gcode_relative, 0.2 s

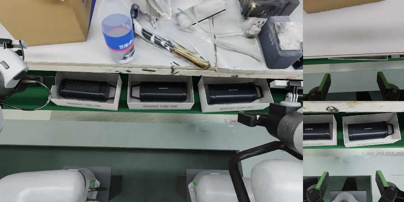R 243 -360 398, 50 1 -87, 2 -100 0, 91. L 348 358 396, 49 0 -87, -1 -100 -1, 90. Camera 62 -34 945, 37 1 -93, 3 -100 0

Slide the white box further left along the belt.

T1 G91 G1 X0.8 Y11.0 Z-8.0 A0.0 B0.5 C1.5 S90.8
T2 G91 G1 X-5.7 Y0.1 Z-4.5 A-0.8 B-1.0 C-2.7 S85.5
